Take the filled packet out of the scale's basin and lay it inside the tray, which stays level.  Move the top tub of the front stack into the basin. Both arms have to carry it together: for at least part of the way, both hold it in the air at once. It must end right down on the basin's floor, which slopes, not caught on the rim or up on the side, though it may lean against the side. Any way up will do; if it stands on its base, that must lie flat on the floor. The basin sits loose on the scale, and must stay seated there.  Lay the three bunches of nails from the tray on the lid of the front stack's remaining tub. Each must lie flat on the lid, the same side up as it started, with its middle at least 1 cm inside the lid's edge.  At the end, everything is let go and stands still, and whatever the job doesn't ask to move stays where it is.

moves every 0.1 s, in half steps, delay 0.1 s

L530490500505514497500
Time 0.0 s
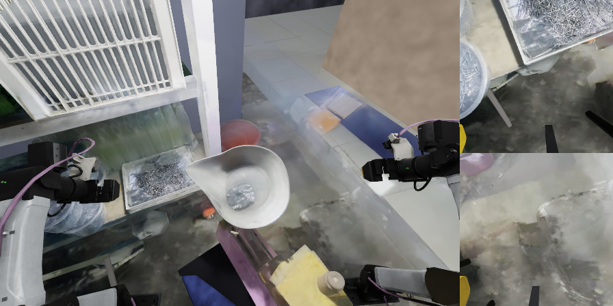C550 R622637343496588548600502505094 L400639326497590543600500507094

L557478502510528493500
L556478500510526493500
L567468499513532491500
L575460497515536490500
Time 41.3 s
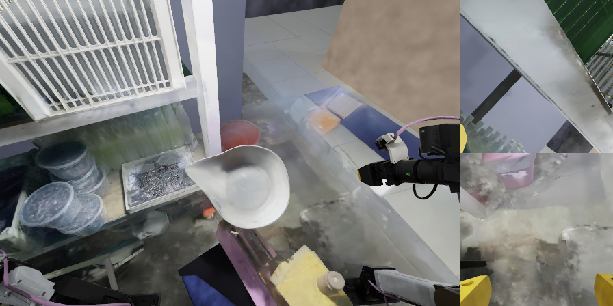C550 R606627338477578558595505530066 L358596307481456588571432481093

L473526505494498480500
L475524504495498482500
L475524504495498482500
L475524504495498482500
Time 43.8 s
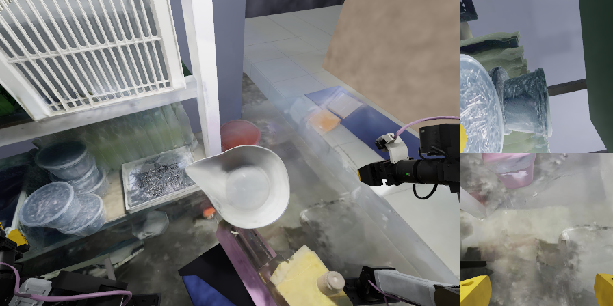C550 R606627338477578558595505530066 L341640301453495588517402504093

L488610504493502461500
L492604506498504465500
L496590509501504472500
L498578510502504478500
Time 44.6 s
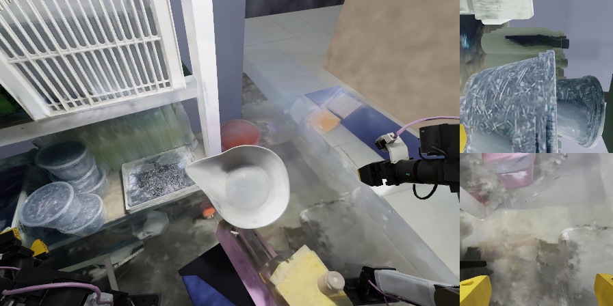C550 R606627338477578558595505530066 L337664302453507588496400506093

L506532512503506489500
L506528511502504490500
L507532510501504488500
L506534511501504488500
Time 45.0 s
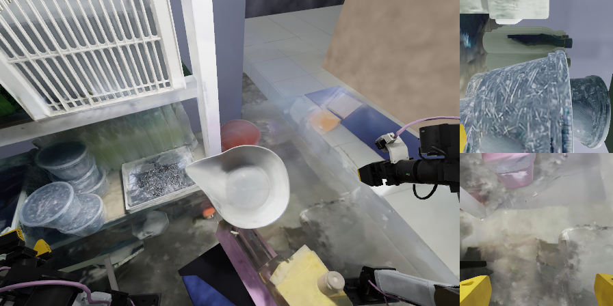C550 R606627338477578558595505530066 L337667303454505589496400504093

L505534509502504486500
L506530508502504486500
L508522507501504488500
L508518507501504488500
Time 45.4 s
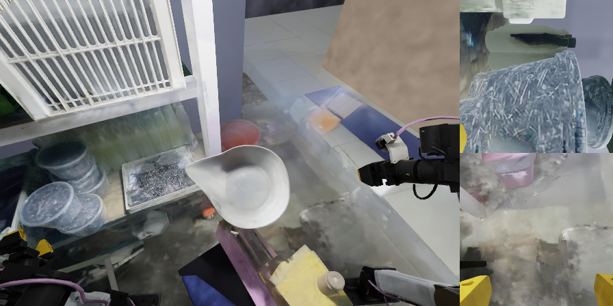C550 R606627338477578558595505530066 L336669303455505589496400504093

L508520507500504487500
L508522507499504485500
L508524507499504485500
L508524507499504485500
L508524507499504485500
L508524507499504485500
L508524507499504485500
L507522505499502485500
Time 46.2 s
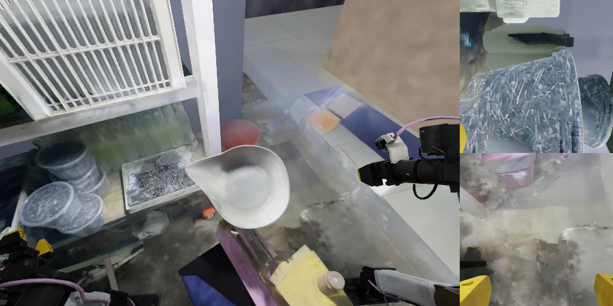C550 R606627338477578558595505530066 L337668304455505589497400503093

L506520503500502487500
L503514501500500491500
L503510501
L503508501
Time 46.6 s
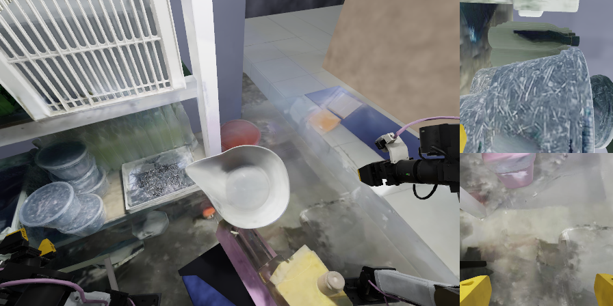C550 R606627338477578558595505530066 L337670304456506589493400504093

L503508501
L500506500
L500506500
L500506500
L500504500
L500504500
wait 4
L502500512502502504500
L503498523503502510500
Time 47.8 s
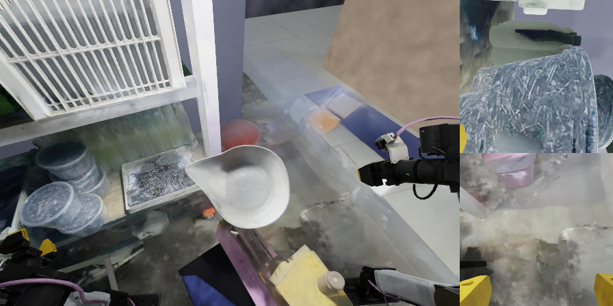C550 R606627338477578558595505530066 L337671304456507590491400504093

L498502530503502510500
L491502527501500511500
L485508524501498506500
L485516524500498500500
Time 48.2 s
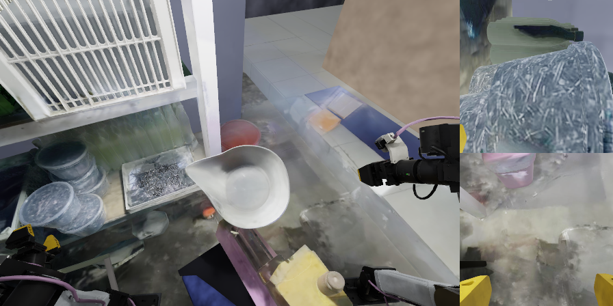C550 R606627338477578558595505530066 L337672308457505590494400503094

L483518527
L483520529496498493500
L482520530495498491500
L480522531495498491500
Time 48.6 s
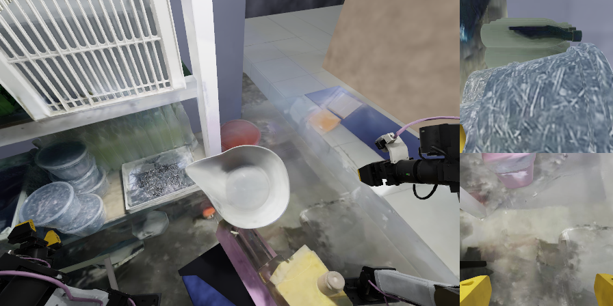C550 R606627338477578558595505530066 L336672313457503590497400502094

L480522531495498491500
L477522530495498491500
L479524529495498491500
L480524526494498492500
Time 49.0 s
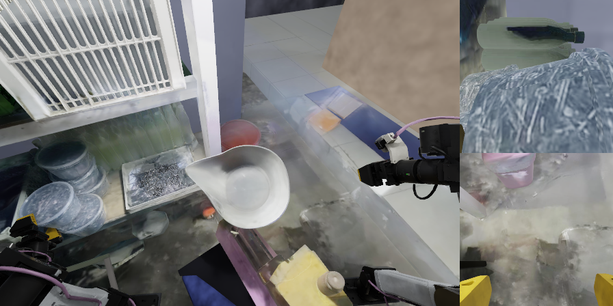C550 R606627338477578558595505530066 L333672318457503590496400502094

L485524519494498492500
L489524513494498492500
L492524506494498492460
L493524504495498491460
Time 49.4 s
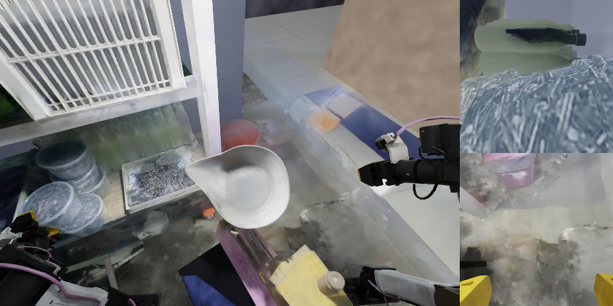C550 R606627338477578558595505530066 L332672320457503590497400502094

L493526504494498489460
L493526504494498489460
L493526504494498489460
L491498500498498501490
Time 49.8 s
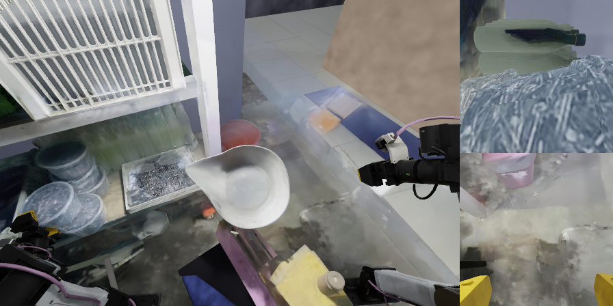C550 R606627338477578558595505530066 L332672320457503590497400502093

L490472498502500512490
L490446494508500523490
L490422489510500533490
L492422493510500533490
L492424493510500533490
L492424493510500533490
L492424493510500533490
L492424493510500533490
L492424493510500533490
L493426495509500531490
L493426495511500530490
L493428495511498530490
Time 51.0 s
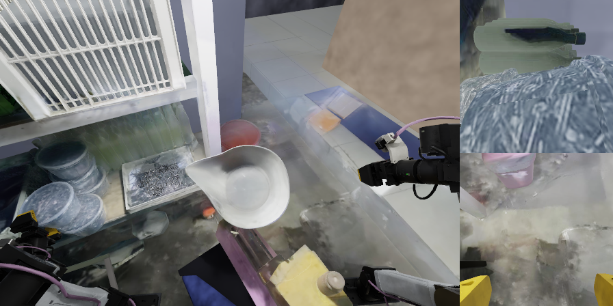C550 R606627338477578558595505530066 L332672320458503591498400502093

L494428497511498530490
L494428497511498530490
L494428497511498530490
L494428497511498530490
L494428497511498530490
L495428496511498530490
L496430497511498530490
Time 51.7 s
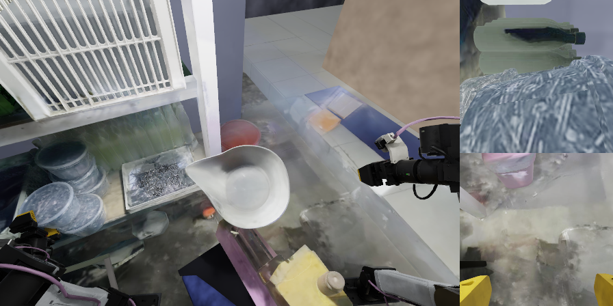C550 R606627338477578558595505530066 L332672320458503591498400502093

L497432499510498528490
L498432501510498528490
L498432501510498528490
L498432501510498528490
L498432501510498528490
L498432501510498528490
L498432501510498528490
L498432501512498528490
L498434501511498526490
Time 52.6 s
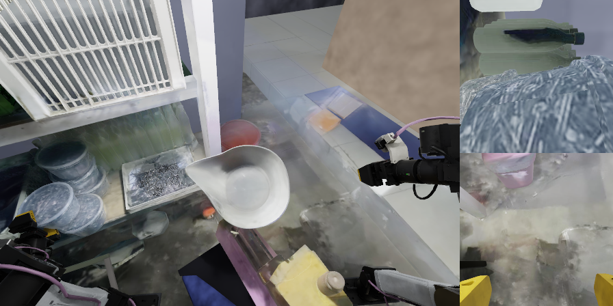C550 R606627338477578558595505530066 L331671319458503591500400503093

L498436501512500523490
L498438501512500523490
L501438502512500523490
L501438502512502523490
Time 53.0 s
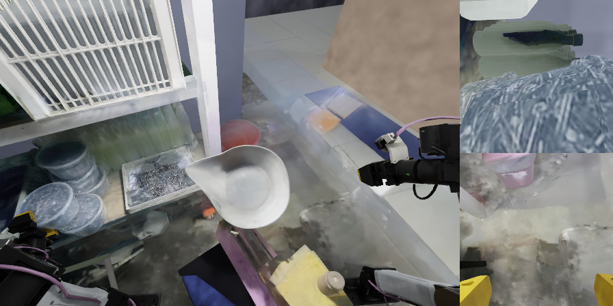C550 R606627338477578558595505530066 L331671319457503590501400503093

L501440502514502522490
R487490498505494502500 L502420495513502520490
R472480494509488504500 L503400489515502519490
R460470492513482504500 L510380484513502520490
R454460490519478506500 L514362484515506524490
R455454492522478507500 L527354491511512526490
